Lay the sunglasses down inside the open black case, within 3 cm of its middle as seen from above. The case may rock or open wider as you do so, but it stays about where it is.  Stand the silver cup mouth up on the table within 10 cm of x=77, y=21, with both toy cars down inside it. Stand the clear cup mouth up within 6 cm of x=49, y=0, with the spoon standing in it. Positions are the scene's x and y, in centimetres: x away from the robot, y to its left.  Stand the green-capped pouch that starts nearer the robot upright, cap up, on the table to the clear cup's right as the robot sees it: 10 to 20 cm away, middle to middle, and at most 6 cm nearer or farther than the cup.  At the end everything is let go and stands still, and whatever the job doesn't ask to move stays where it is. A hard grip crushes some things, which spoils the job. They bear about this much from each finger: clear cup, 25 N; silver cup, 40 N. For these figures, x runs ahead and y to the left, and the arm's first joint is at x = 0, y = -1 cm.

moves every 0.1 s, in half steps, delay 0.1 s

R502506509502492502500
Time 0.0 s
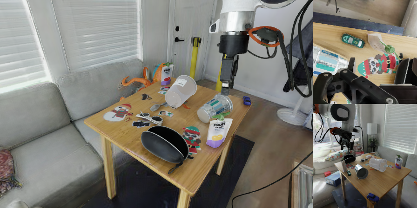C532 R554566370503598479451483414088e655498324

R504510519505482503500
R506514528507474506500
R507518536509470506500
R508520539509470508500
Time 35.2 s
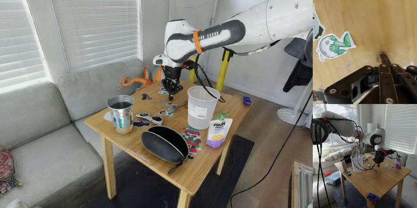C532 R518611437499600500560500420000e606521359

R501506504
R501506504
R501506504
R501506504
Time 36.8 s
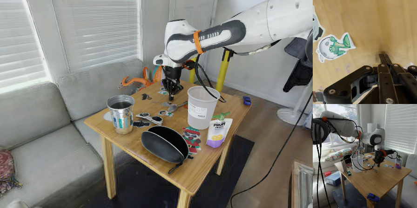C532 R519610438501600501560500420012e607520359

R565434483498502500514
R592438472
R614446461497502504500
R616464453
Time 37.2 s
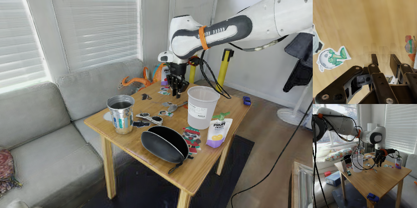C532 R528606438503600501558499418026e612516356

R610478453499498506500
R576502461501496506500
R543520468501496506500
R517524475501494506500
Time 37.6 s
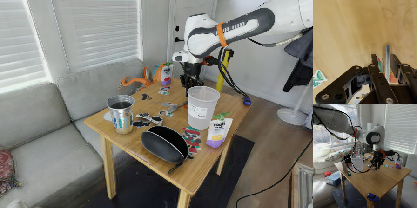C532 R542607435503600500556498417026e620509352

R503520484501494506500
R496510489501494506500
R491504492500494508500
R491504492501494506500
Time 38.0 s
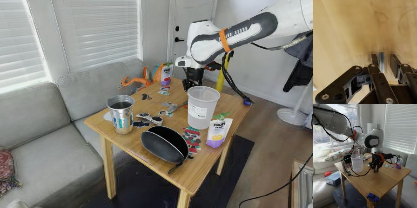C532 R543610434503600500556498417026e621509351

R491504492501494506500
R491504492501494506500
R491504492501494506500
R491504492501494506500
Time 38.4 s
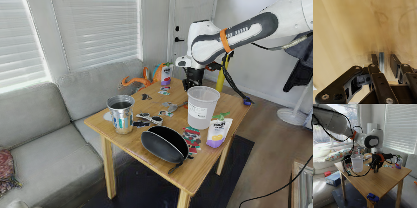C532 R543611434503600500556498417026e621508351

R491504492499494506500
R491506492499494506474
R491506492499496506474
R494506491499496504477
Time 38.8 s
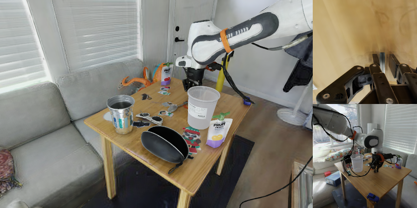C532 R543610434502600501557499418013e622508351

R494506489499496504487
R494506491499496504494
R494506491497498504494
R494506491497498504494
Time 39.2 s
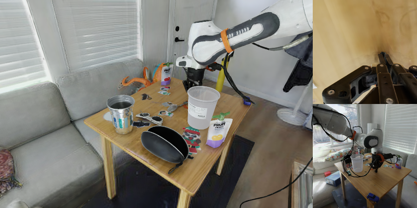C532 R543611434502600501558500418006e622508351

R494506491
R494506491
R494506491
R494506491
R494506491
R494506491
R494506491
R494506491
R494506491
R494506491
R494506491
R494506491
R494492491
R494480491
R494458489500498498495
R497436487503498495495
R499392484512498482495
R502348480520498473495
R499312475528498465495
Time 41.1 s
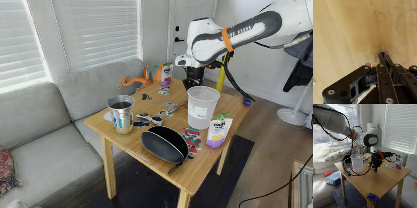C532 R544604432509600505560499420006e623507349

R498292471533500460495
R498286471535502458495
R497288473538502457495
R495296474538502457495
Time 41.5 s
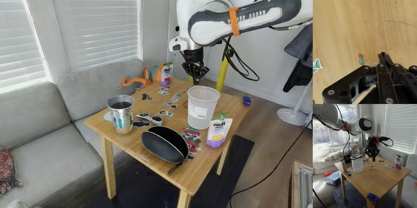C532 R544577427529593522563499423006e622506344

R493304476537504459495
R488332479532506464495
R485358483529506469495
R488388479526506475495
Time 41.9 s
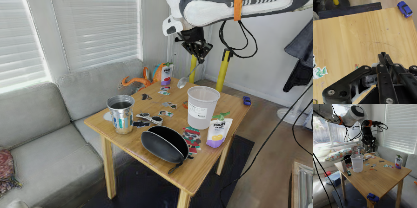C532 R544553423545581538565499424006e617507341

R493404476523506476495
R502422462521506478495
R509432449519504477495
R515444438521504480495
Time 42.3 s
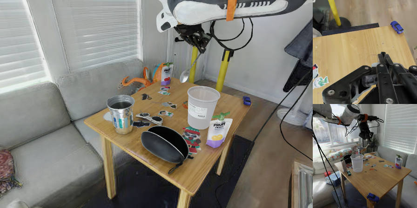C532 R544545419555570546565498424006e612509339

R518452432521504480495
R523464429523506480495
R530472427523506480495
R534480427524504481495
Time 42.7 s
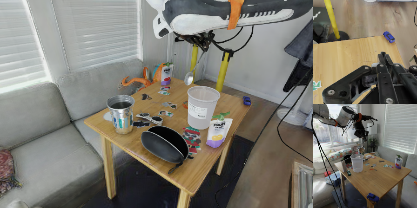C532 R544542409562559552566497425006e611509335

R536484428524504481495
R536484434522504484495
R537482440521504486495
R533478460516504493495
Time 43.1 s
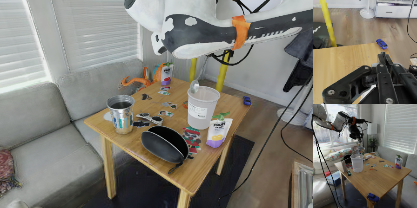C532 R545544400567547557566496425006e611509332

R530474476511504498495
R527470487508504502495
R526466491507506504495
R524466493507506506495
